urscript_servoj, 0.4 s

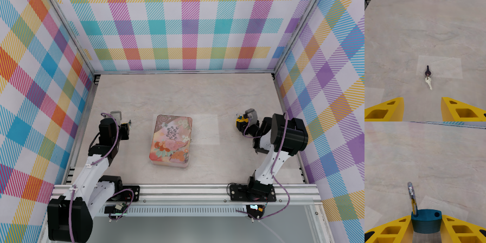R joints -15 109 23 59 -41 -17, 372 -300 39, 82 44 -36, 46 -89 -4, 24. L joints -4 49 23 -9 -8 -5, 288 305 134, 81 7 -58, 8 -100 -1, 34. Camera -167 -3 959, 50 1 -87, 0 -100 -1
servoj([-0.2601, 1.9100, 0.3939, 1.0212, -0.7083, -0.2957]) # right
rq_move(189) # right
servoj([-0.0684, 0.8633, 0.4033, -0.1652, -0.1331, -0.0888]) # left
rq_move(162) # left

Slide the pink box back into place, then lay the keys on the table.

servoj([-0.3041, 2.0073, 0.4375, 1.0621, -0.7739, -0.3527]) # right
rq_move(220) # right
servoj([-0.0659, 0.8665, 0.4045, -0.1533, -0.1296, -0.0868]) # left
rq_move(161) # left
